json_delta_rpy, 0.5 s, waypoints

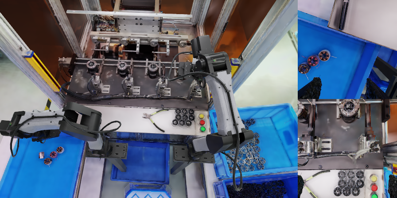R 281 -169 428, 47 0 -88, -2 -100 -1, 94. L 46 462 237, 26 2 -97, 28 -96 6, 51. Camera -196 6 1076, 47 1 -88, 4 -100 1

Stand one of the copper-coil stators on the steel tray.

{"left": {"position": {"x": -145.2, "y": 92.0, "z": -110.6}, "rotation": {"roll": 13.1, "pitch": -13.2, "yaw": 0.8}, "grip": 0.53}}
